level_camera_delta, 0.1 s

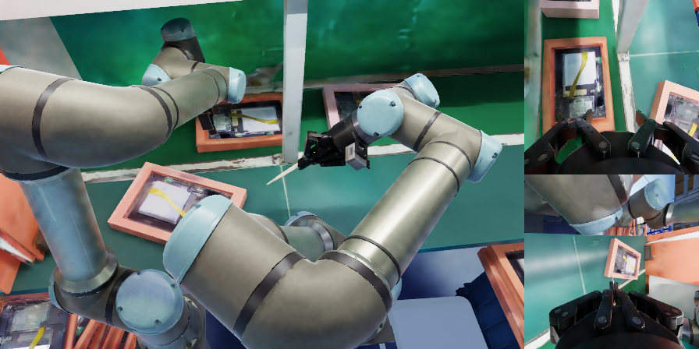R 96 713 562, -67 74 5, -74 -67 5, 3. L -142 816 793, 19 98 -1, 1 -1 -100, 87. Camera 942, 0 80 59, 100 0 0

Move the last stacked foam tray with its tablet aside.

R500500500500500500497 L447465488501507487501
